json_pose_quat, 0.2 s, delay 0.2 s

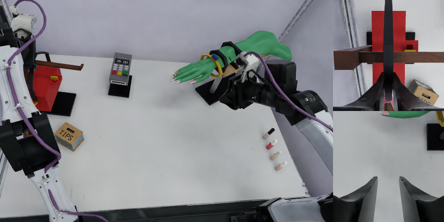R 345 -158 291, 70 41 -58, 50 -87 0, 33. L 491 457 241, 70 -9 -71, -11 -99 1, 12. Camera -118 200 859, 56 -21 -80, -11 -98 18
{"right": {"position": [0.345, -0.158, 0.291], "rotation": [0.119, -0.859, -0.230, -0.442], "gripper": 0.033}, "left": {"position": [0.491, 0.457, 0.241], "rotation": [0.027, 0.924, -0.048, 0.379], "gripper": 0.012}}

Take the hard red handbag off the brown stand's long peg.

{"left": {"position": [0.480, 0.405, 0.277], "rotation": [0.022, 0.918, -0.047, 0.392], "gripper": 0.000}}
